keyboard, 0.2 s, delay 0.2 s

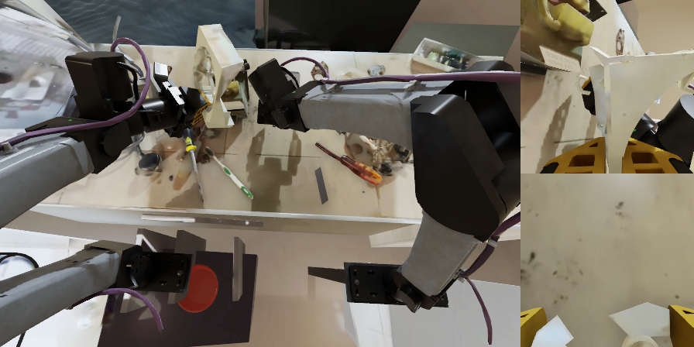R 62 505 385, 7 78 62, 99 -1 -10, 76. L -117 380 312, 68 45 58, 45 -88 14, 5. Camera 540, 0 93 38, 100 0 0

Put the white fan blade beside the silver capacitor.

R> r13 s3 x5 L> x5
